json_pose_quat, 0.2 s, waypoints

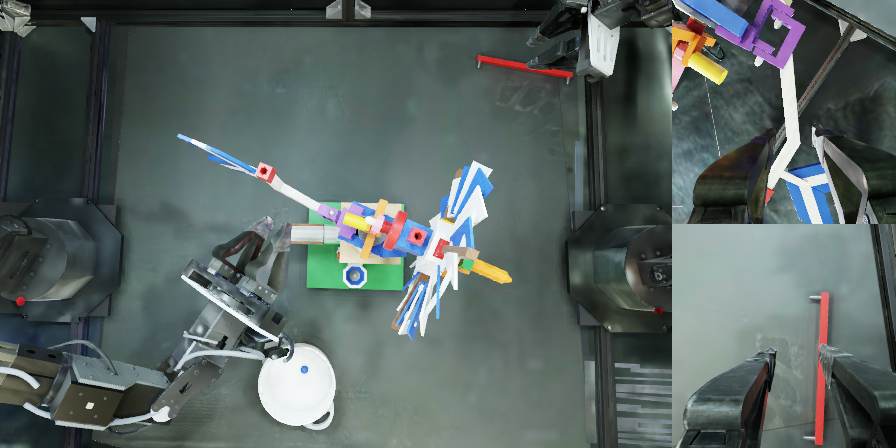R 323 -290 94, 1 52 -85, 99 -13 -7, 29. L 41 78 211, 84 -51 -21, 32 76 -57, 25. Camera 2 -4 694, 9 2 -100, 1 -100 -2
{"right": {"position": [0.323, -0.290, 0.094], "rotation": [0.201, -0.728, -0.630, -0.180], "gripper": 0.029}, "left": {"position": [0.041, 0.078, 0.211], "rotation": [0.523, -0.030, 0.779, -0.345], "gripper": 0.025}}

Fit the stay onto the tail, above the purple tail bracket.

{"right": {"position": [0.317, -0.312, 0.081], "rotation": [0.186, -0.736, -0.626, -0.180], "gripper": 0.028}, "left": {"position": [0.041, 0.079, 0.211]}}
